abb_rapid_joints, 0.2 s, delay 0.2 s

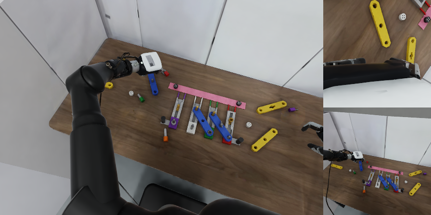R joints -67 -82 118 -11 -1 7 -43, 419 -349 136, 15 32 -94, 79 53 31, 46, tips -48 125 171, -44 187 168, -39 122 101, -55 121 97, -76 122 92. L joints -72 46 -129 45 8 -12 35, 574 321 49, 19 18 -96, 53 -85 -6, 48, tips 31 123 178, 29 188 176, 27 120 107, 46 120 106, 67 124 106. Camera 56 99 807, 42 13 -90, 31 -95 0
T_ROB_R: MoveAbsJ [-67.4,-82.1,117.7,-11.4,-1.4,7.4,-42.6], vmax, fine, tool0;
T_ROB_R: g_MoveTo 46.3;
T_ROB_R: Set_thumb [-48.5,124.7,170.8];
T_ROB_R: Set_index [-44.4,187.1,167.6];
T_ROB_R: Set_middle [-39.2,121.9,100.5];
T_ROB_R: Set_ring [-55.3,121.4,96.5];
T_ROB_R: Set_little [-76.0,121.6,91.6];
T_ROB_L: MoveAbsJ [-71.5,46.5,-128.6,45.2,8.4,-11.5,34.8], vmax, fine, tool0;
T_ROB_L: g_MoveTo 48.1;
T_ROB_L: Set_thumb [30.8,122.7,178.5];
T_ROB_L: Set_index [28.8,188.0,175.7];
T_ROB_L: Set_middle [27.4,120.3,106.9];
T_ROB_L: Set_ring [46.2,119.6,106.3];
T_ROB_L: Set_little [66.5,124.0,105.7];

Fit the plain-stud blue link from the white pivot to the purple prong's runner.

T_ROB_R: g_MoveTo 45.3;
T_ROB_R: Set_thumb [-48.5,124.4,170.8];
T_ROB_R: Set_index [-44.4,187.3,167.6];
T_ROB_L: MoveAbsJ [-71.0,46.0,-128.5,46.1,8.3,-12.1,35.2], vmax, fine, tool0;
T_ROB_L: g_MoveTo 44.3;
T_ROB_L: Set_thumb [30.7,123.3,178.3];
T_ROB_L: Set_index [28.8,188.3,175.7];
